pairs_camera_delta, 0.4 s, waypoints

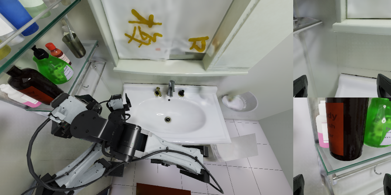R -260 37 334, -87 -38 31, 48 -77 42, 87. L -163 -6 605, -18 -84 52, 98 -17 8, 79. Camera 828, -4 -50 -86

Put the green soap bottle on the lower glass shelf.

R: position x=+6 y=-1 z=+2 rotation rx=-0.3 ry=+0.8 rz=+0.9 grip=+1 | L: position x=+0 y=+0 z=+0 rotation rx=+0.0 ry=-0.1 rz=+0.0 grip=+1
